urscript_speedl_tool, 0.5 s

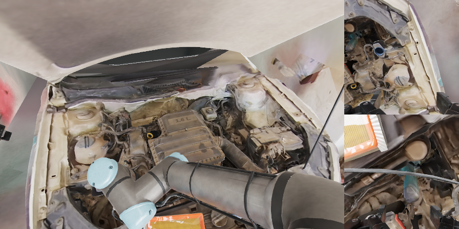R -113 677 390, 21 90 39, -96 11 26, 73. L -470 342 338, 4 88 48, -100 2 4, 88. Camera 776, 0 62 78, 100 0 0

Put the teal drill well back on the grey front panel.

speedl(in_tool([0.000, 0.005, 0.094, 0.02, 0.01, 0.02]), a=5) # right
rq_move(43) # right
speedl(in_tool([0.000, 0.000, 0.000, 0.00, 0.00, 0.00]), a=5) # left
rq_move(0) # left
